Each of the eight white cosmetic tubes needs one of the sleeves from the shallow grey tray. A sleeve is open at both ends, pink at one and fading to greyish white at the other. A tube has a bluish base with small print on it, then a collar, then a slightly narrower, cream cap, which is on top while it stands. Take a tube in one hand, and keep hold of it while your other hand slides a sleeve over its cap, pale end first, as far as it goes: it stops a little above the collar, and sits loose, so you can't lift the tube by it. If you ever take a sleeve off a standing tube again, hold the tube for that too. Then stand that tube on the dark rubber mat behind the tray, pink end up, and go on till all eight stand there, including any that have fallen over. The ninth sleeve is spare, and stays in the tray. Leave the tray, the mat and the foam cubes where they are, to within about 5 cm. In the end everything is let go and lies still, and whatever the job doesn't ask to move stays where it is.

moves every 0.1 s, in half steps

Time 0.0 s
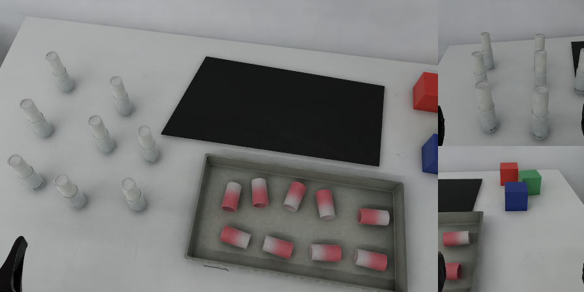C562 R578636261522524595597499478089 L428632287516518597598504483089

R498502502493500505500 L506478509505504507500
R495502505487498508500 L513458518512506512500
R488506514473500521500 L520458535510510523495
R483504521463500533500 L524462549509512529495
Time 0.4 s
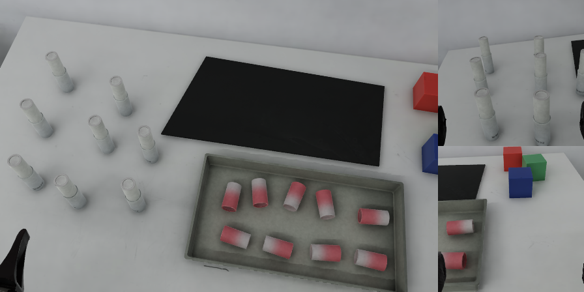C562 R577638262519535592598504479089 L430630290517519597597511480086

R473508535450506551495 L527508564493516532474
R463514543440512565495 L527548573479518530476
R454520550434526576480 L516546560483514517474
R467514534454524552482 L518544533480518499484
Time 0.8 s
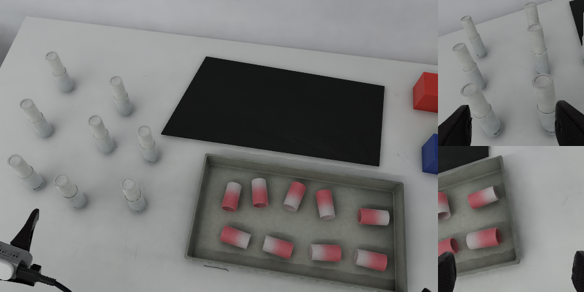C562 R570640269506567574590529467071 L432639299519534592593524472051

R484508515476516524492 L518522513486516488493
R481514519467518530500 L525554506468520481500
R465522534449534547482 L526560522465520472500
R452524549438548563482 L523554541468518465500
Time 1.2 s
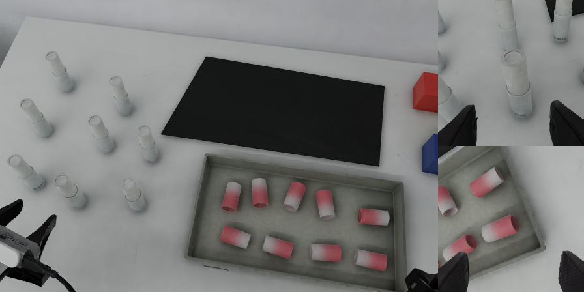C562 R566642275499582558576538447054 L436649300534547581590507458047

R444526550434564566485 L516532546484508476500
R439526547432566564492 L509518543498502490500
R434528542429572561500 L499506531
R431522538429574557500 L493494521506494501500
